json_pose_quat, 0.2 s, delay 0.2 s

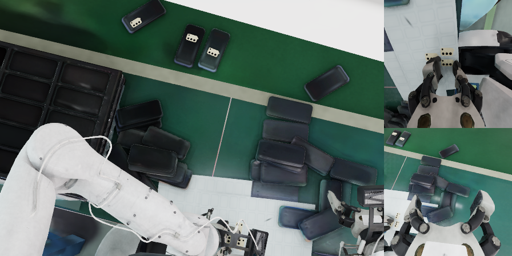R 354 -349 163, 78 22 -58, 27 -96 0, 120. L 167 -109 16, 1 -42 -91, -100 -3 0, 26. Camera 237 2 1148, 17 4 -99, 24 -97 0
{"right": {"position": [0.354, -0.349, 0.163], "rotation": [0.062, -0.881, -0.122, -0.453], "gripper": 0.120}, "left": {"position": [0.167, -0.109, 0.016], "rotation": [0.150, 0.700, -0.681, 0.155], "gripper": 0.026}}

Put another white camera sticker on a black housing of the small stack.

{"left": {"position": [0.165, -0.101, 0.020], "rotation": [0.246, 0.668, -0.654, 0.254], "gripper": 0.020}}
